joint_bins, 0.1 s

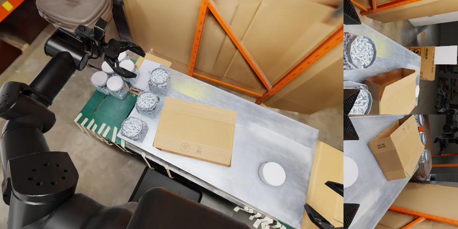R joints 61 -57 -52 -108 -49 -4 69, 311 -378 339, 41 81 -42, 89 -45 0, 102. L joints -39 63 -34 -64 45 -6 -86, 482 345 326, 16 -90 -41, -98 -18 0, 103. Camera 158 49 914, 30 15 -94, 45 -89 0

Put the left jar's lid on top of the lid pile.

done
